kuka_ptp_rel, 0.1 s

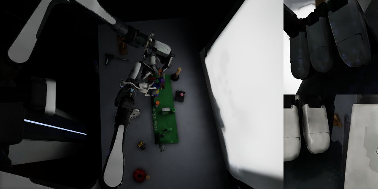R joints -27 -111 81 13 14 -150, 443 188 80, 49 10 -87, -3 -99 -13, 15, tips 34 92 67, 35 51 73, 22 72 5, 35 72 -11, 50 70 -24. L joints 57 -65 88 -4 -42 0, 494 222 90, -3 -99 -15, 100 -3 -2, 10, tips 38 -89 69, 36 -52 70, 19 -71 12, 34 -70 -2, 41 -78 -26. Camera 358 -130 866, 3 29 -96, 99 -11 0

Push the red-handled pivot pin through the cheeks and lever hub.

R: PTP_REL {A1 0.32, A2 0.04, A3 0.81, A4 -3.28, A5 -0.34, A6 3.86}
R: GRIP(0.0)
L: GRIP(0.0)
